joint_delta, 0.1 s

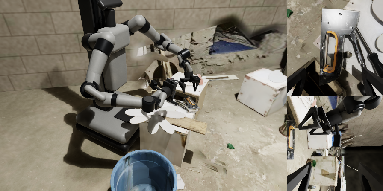R joints -12 45 -21 -107 -44 -56 -7, 473 -28 552, 19 98 -11, 11 9 99, 67. L joints -26 49 -32 -114 32 68 -21, 514 175 420, 26 -26 -93, -70 -72 0, 81. Torso joints 200. Base. Camera 722 -851 1064, -40 72 -56, 88 48 0

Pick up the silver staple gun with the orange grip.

R500500500500500500500501 L501498500509494491500501 B500500500
